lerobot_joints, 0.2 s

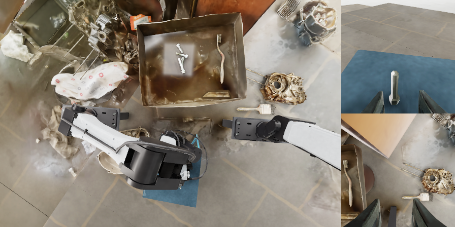R joints -4 77 97 -86 -3 -7, 271 -325 687, 41 2 -91, 5 -100 0, 32. L joints -105 157 59 63 68 31, -256 -35 282, -97 -5 -22, -7 100 5, 35. Camera 39 5 933, -1 3 -100, 7 -100 -3
{"right_j1.pos": -4.4, "right_j2.pos": 77.5, "right_j3.pos": 97.5, "right_j4.pos": -85.7, "right_j5.pos": -2.8, "right_j6.pos": -6.9, "right_grip.pos": 33, "left_j1.pos": -105.2, "left_j2.pos": 157.0, "left_j3.pos": 59.1, "left_j4.pos": 62.5, "left_j5.pos": 67.9, "left_j6.pos": 30.5, "left_grip.pos": 35}

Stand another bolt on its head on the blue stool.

{"right_j1.pos": 5.7, "right_j2.pos": 77.0, "right_j3.pos": 94.1, "right_j4.pos": -86.8, "right_j5.pos": 1.6, "right_j6.pos": 2.2, "right_grip.pos": 29, "left_j1.pos": -102.3, "left_j2.pos": 148.7, "left_j3.pos": 51.9, "left_j4.pos": 61.9, "left_j5.pos": 67.4, "left_j6.pos": 31.0, "left_grip.pos": 36}
